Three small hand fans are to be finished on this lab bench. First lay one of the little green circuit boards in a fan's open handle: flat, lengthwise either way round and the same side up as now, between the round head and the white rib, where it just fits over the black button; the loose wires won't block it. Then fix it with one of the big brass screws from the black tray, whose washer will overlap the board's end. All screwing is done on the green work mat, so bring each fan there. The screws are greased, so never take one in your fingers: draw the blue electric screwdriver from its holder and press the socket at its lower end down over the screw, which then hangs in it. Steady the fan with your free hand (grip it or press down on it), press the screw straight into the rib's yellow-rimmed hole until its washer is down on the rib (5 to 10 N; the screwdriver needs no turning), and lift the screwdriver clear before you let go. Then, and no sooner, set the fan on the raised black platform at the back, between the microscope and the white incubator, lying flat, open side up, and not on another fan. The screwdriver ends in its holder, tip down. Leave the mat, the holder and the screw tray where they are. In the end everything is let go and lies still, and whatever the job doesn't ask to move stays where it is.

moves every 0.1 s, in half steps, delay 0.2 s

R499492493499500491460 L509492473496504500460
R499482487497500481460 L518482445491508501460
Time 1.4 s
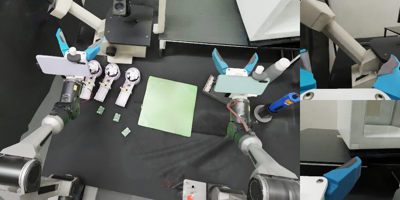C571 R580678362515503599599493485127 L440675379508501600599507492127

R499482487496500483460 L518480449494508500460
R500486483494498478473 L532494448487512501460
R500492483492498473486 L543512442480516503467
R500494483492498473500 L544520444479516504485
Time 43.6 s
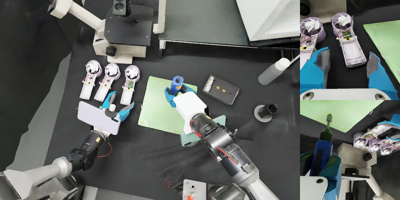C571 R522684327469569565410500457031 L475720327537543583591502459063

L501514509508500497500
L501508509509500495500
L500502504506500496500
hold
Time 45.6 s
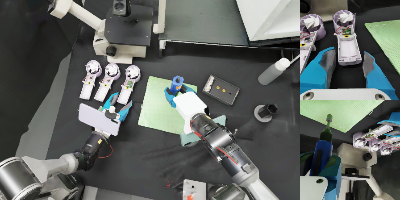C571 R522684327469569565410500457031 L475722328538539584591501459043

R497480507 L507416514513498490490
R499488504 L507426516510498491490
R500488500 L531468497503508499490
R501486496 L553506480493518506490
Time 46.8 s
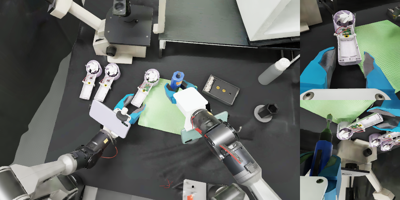C571 R521678328469569566410501457031 L495717323556540573579501439043

R505514487 L577488479501524498490
R505520487 L568490482501520498490
R504518489 L558490485501518498490
R502512494 L550488488501514498490
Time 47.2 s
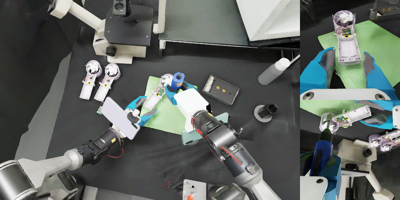C571 R522680327469570565410501457031 L506717320565540565570501429043

R499504497 L537488493503510497490
R497504501 L528492494503508497490
R497506503 L525494493503508497490
R496508505 L524492494504506495490
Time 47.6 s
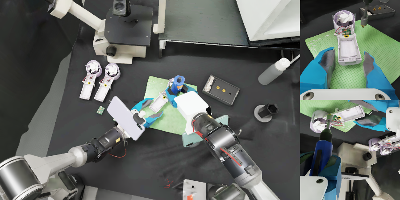C571 R523682326469570564410501457031 L511719318568541560566501425043

R496510505 L522490494504506495490
R498512506 L520492493504506495490
R498516506 L518494492503506497490
R499514504 L516492493503506497490
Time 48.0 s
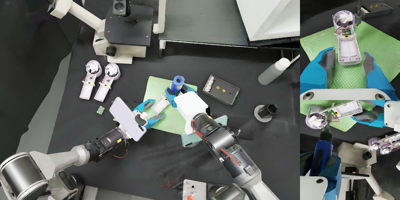C571 R522682326469569565410500457031 L513720317570541559564501423043

R499512504 L512490496
R499510504 L510490497
R499508504 L506490500
R499508502 L506490502
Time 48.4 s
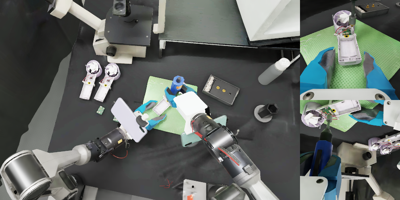C571 R522683327469569565410500457031 L514720316571540557562501422043

R499508502 L504490501
R499506502 L504490501
R500504500 L504492501
L504492501
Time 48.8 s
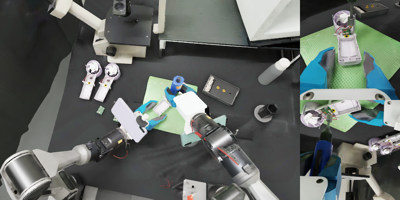C571 R522684327469569565410500457031 L514720316572540557562501422043

L502494501
L502494501
L502496501
L502496501
L502496501
L502496501
L502496501
L502496501
L502496501
L502496501
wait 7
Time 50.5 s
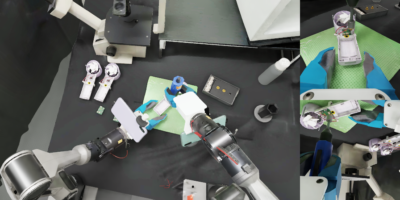C571 R522684327469569565410500457031 L515719316572539557562501421043

hold
R497504503 L498506499
R495510507 L498510499
R495508507 L499508497
R494512509496500499490 L498516499
R494514510 L496524499
R494510509 L496524499
R494506510498500499490 L495520496
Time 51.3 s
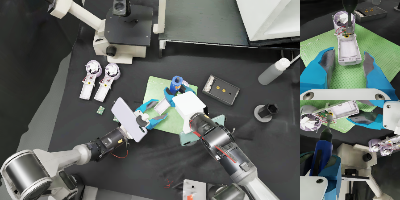C571 R521686328469570564410500457031 L515719316573538558562501421043

R490502513498500499490 L495518496
R490500513 L494516498
R494498509 L493516497
R498496506 L494514498
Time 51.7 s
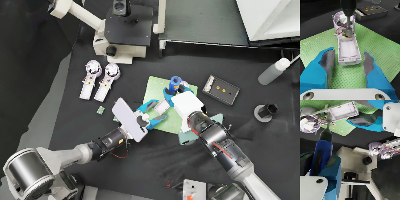C571 R520688329470571563410501457031 L515720316572538558562501421043

R498496506 L494512498
R498496506 L494510498
R498496506 L494508498
R498494506 L496504499
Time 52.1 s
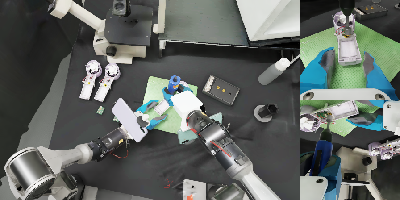C571 R520688329470571563410501457031 L515721316572539557562501421043

R499494504 L498504499
L497504501
L498504499
L498504499
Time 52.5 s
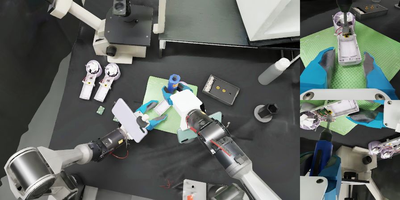C571 R520687330470571564410500457031 L515721316572538557562501421043

L498504499
L498504499
hold
L498504499
hold
R505506498
R510510497
R510512497
R504516500
R497516501
